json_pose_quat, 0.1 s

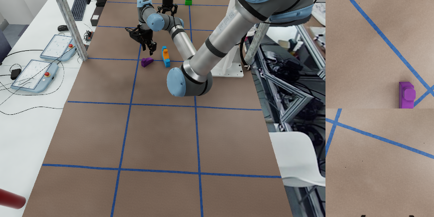R 397 -263 173, 0 1 -100, -95 -31 0, 63. L 512 98 165, 0 0 -100, 74 -67 0, 61. Camera 384 1103 993, 2 -57 -82, -100 -4 1
{"right": {"position": [0.397, -0.263, 0.173], "rotation": [0.003, -0.809, 0.588, 0.001], "gripper": 0.063}, "left": {"position": [0.512, 0.098, 0.165], "rotation": [0.001, -0.914, -0.405, -0.002], "gripper": 0.061}}

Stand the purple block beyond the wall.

{"right": {"gripper": 0.062}, "left": {"position": [0.514, 0.100, 0.165], "rotation": [0.001, -0.914, -0.406, -0.002], "gripper": 0.062}}
